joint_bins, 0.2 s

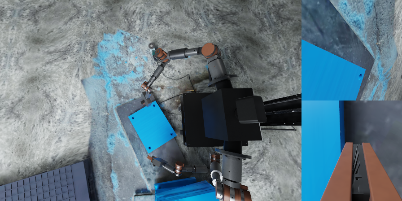R joints -44 67 17 -61 57 47 23, 502 -199 111, 23 26 -94, 45 -88 -14, 0. L joints -67 -106 88 -119 -11 43 -62, 443 341 218, 77 -32 -56, 52 -22 83, 67. Camera 444 62 1497, -1 -21 -98, -100 3 0

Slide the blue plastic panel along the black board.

125 130 128 135 129 123 124 0 128 128 128 128 128 128 128 232
